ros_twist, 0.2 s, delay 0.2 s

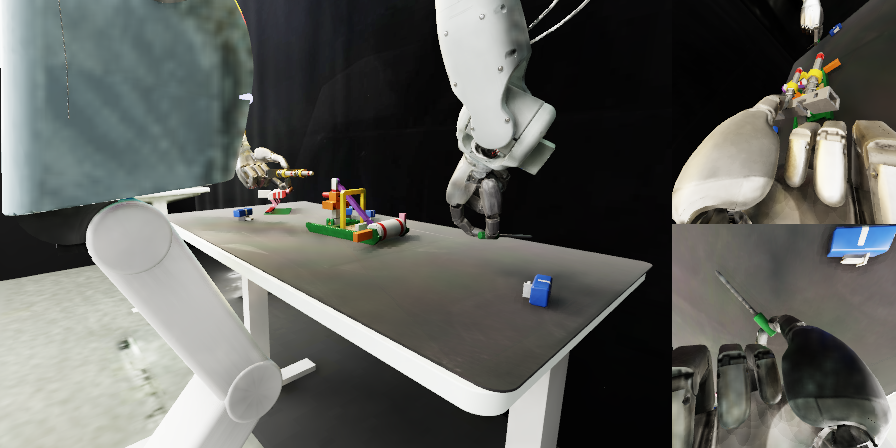R 452 -390 61, 39 -21 -90, -48 -88 0, 10, tips -33 -87 197, -30 -101 197, -18 -75 101, 2 -78 93, 20 -85 82. L 381 145 153, 21 -98 4, -1 -4 -100, 21, tips -45 85 194, -44 114 195, -21 77 100, 0 79 94, 18 86 83. Camera -139 -683 200, 63 75 -19, 77 -64 0

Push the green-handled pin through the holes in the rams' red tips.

right_twist: {linear: {x: -0.011, y: 0.019, z: 0.051}, angular: {x: 0.02, y: -0.02, z: 0.04}}
right_gripper: {position: 0.000}
right_thumb: {thumb_x: 0.000, thumb_y: 0.000, thumb_z: 0.000}
right_index: {index_x: 0.000, index_y: 0.000, index_z: 0.000}
right_middle: {middle_x: 0.000, middle_y: 0.000, middle_z: 0.000}
right_ring: {ring_x: 0.000, ring_y: 0.000, ring_z: 0.000}
right_little: {little_x: 0.000, little_y: 0.000, little_z: 0.000}
left_twist: {linear: {x: 0.037, y: 0.023, z: -0.019}, angular: {x: 0.00, y: 0.00, z: 0.12}}
left_gripper: {position: 0.000}
left_thumb: {thumb_x: 0.000, thumb_y: 0.000, thumb_z: 0.000}
left_index: {index_x: 0.000, index_y: 0.000, index_z: 0.000}
left_middle: {middle_x: 0.000, middle_y: 0.000, middle_z: 0.000}
left_ring: {ring_x: 0.000, ring_y: 0.000, ring_z: 0.000}
left_little: {little_x: 0.000, little_y: 0.000, little_z: 0.000}
